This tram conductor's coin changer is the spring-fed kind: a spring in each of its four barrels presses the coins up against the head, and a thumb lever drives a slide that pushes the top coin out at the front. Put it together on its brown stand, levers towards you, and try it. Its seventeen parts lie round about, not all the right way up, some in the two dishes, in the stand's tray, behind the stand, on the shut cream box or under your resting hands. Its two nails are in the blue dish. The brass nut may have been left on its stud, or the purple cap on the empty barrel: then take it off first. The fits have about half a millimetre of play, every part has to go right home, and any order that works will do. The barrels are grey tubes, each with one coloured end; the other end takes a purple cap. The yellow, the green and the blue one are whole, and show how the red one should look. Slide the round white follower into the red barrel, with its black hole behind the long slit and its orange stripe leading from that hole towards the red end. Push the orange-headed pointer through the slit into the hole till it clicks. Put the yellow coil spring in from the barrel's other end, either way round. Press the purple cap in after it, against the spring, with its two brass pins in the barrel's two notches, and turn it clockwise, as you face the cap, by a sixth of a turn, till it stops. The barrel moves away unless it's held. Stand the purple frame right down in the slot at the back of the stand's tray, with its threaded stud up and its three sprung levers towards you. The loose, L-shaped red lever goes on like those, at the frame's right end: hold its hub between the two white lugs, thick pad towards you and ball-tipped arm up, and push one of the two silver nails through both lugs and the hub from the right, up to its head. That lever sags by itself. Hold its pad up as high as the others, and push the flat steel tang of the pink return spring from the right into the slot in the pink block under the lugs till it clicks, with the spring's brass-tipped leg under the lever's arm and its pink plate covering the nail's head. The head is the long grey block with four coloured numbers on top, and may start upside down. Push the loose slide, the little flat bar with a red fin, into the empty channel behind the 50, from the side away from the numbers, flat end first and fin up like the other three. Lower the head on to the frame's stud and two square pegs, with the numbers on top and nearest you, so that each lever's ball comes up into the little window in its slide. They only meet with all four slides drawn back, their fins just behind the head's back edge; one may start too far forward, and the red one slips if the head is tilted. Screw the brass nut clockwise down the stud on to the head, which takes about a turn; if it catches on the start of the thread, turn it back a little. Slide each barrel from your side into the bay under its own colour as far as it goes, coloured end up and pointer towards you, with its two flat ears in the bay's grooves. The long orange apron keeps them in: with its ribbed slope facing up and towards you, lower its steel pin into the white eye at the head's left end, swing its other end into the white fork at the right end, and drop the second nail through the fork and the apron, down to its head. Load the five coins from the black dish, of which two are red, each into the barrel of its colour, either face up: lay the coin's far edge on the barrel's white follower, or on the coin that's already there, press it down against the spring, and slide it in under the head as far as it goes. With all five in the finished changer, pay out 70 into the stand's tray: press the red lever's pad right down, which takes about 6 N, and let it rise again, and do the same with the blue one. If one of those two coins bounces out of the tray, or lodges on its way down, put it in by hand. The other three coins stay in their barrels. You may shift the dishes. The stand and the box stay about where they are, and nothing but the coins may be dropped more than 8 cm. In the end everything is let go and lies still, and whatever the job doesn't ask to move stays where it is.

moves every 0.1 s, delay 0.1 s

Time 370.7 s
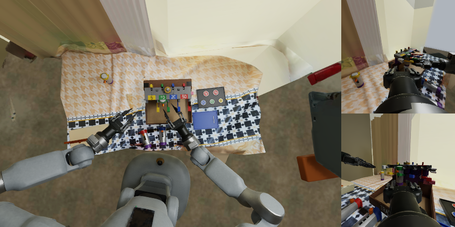C584 R495746282446508584584501554049e595693169 L455729278565533568572500431031e337647201

R500505469477500500505
R496508470472500500500
R492503471471500501500
R493505471470500500500
